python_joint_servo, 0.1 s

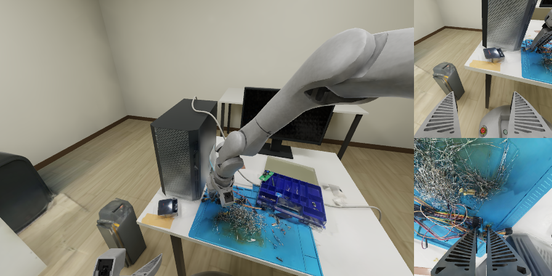R joints 40 -2 -150 -93 -16 3 25, 422 -12 25, 36 10 -93, -26 97 0, 21. L joints 143 0 1 -158 1 35 1, 147 233 67, 76 2 -65, 2 -100 -1, 119. Base. Camera -115 24 641, 87 0 -50, 0 -100 0
right.servo_j([0.690, -0.041, -2.619, -1.619, -0.271, 0.045, 0.428])
right.gripper.move(0.021)
left.servo_j([2.495, -0.007, 0.017, -2.753, 0.018, 0.612, 0.021])
left.gripper.move(0.119)
base.move(0.000, 0.000, 0.000)

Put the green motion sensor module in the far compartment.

right.servo_j([0.694, -0.041, -2.619, -1.622, -0.271, 0.045, 0.428])
right.gripper.move(0.017)
base.move(0.000, 0.000, -0.001)
